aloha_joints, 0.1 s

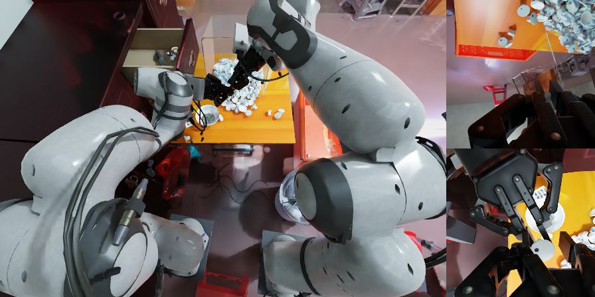R joints 0 14 17 -97 36 104 91, 554 93 262, -22 59 -78, 98 11 -19, 45. L joints -9 -14 9 -140 -71 137 115, 546 98 237, 46 -66 -59, 87 48 13, 17. Camera 67 0 845, 36 12 -92, 16 -98 -7
[-0.157, -0.240, 0.158, -2.445, -1.234, 2.396, 2.013, 0.19, -0.008, 0.246, 0.294, -1.686, 0.621, 1.811, 1.595, 0.51]

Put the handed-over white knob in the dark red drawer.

[-0.153, -0.243, 0.162, -2.442, -1.231, 2.394, 2.006, 0.00, -0.011, 0.247, 0.288, -1.687, 0.622, 1.808, 1.594, 0.54]
